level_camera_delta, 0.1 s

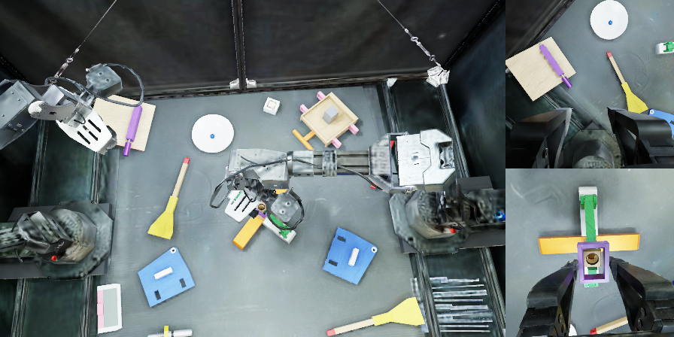R 7 857 196, 21 96 -16, -60 0 -80, 36. L -323 703 314, 15 97 17, 74 1 -67, 43. Camera 981, -1 95 32, 100 1 0

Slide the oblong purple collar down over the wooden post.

R500508500500500500464 L500500500500500500499
